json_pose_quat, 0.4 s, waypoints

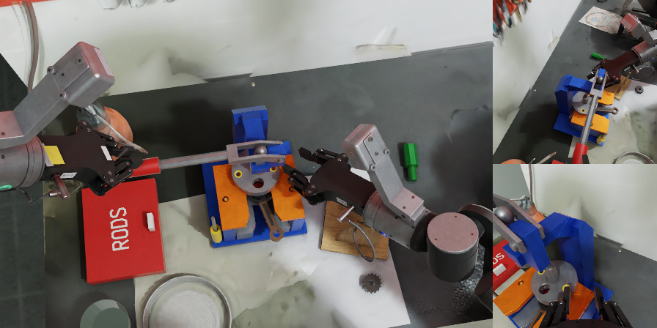R 462 -105 132, 69 59 -42, 60 -79 -12, 31. L 446 126 283, 23 -60 -76, -94 -35 0, 12. Camera 170 21 918, 36 -6 -93, -15 -99 0
{"right": {"position": [0.462, -0.105, 0.132], "rotation": [0.220, -0.807, -0.239, -0.493], "gripper": 0.031}, "left": {"position": [0.446, 0.126, 0.283], "rotation": [0.196, 0.770, -0.537, 0.283], "gripper": 0.012}}

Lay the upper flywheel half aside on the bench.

{"right": {"position": [0.447, -0.064, 0.142], "rotation": [0.222, -0.761, -0.328, -0.514], "gripper": 0.030}}
